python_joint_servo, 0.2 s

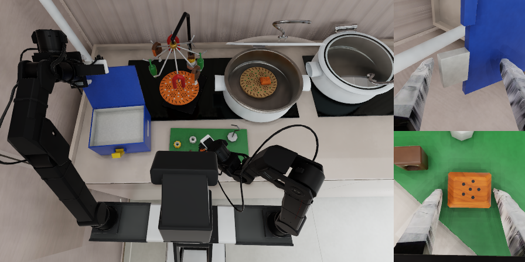R joints 53 107 -31 -33 -13 5, 247 -51 25, 50 44 -75, 66 -75 1, 58. L joints 5 110 -122 55 0 88, 458 367 267, 64 7 -76, -76 -9 -64, 70. Camera 9 -31 844, 37 2 -93, 3 -100 -1
right.servo_j([0.932, 1.860, -0.533, -0.568, -0.222, 0.084])
right.gripper.move(0.058)
left.servo_j([0.082, 1.914, -2.128, 0.966, -0.007, 1.528])
left.gripper.move(0.070)

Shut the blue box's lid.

left.servo_j([0.078, 1.918, -2.136, 0.972, -0.003, 1.526])
